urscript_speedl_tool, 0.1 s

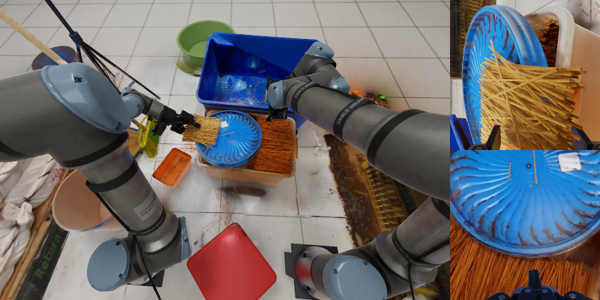R 175 664 478, -36 92 -15, -19 8 98, 0. L -156 722 466, 81 57 -17, -57 82 1, 74. Camera 1015, -2 89 45, 100 3 0

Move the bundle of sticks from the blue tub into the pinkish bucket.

speedl(in_tool([0.000, 0.000, 0.000, 0.00, 0.00, 0.00]), a=5) # right
rq_move(255) # right
speedl(in_tool([0.006, -0.051, -0.055, 0.00, 0.00, 0.00]), a=5) # left
rq_move(158) # left
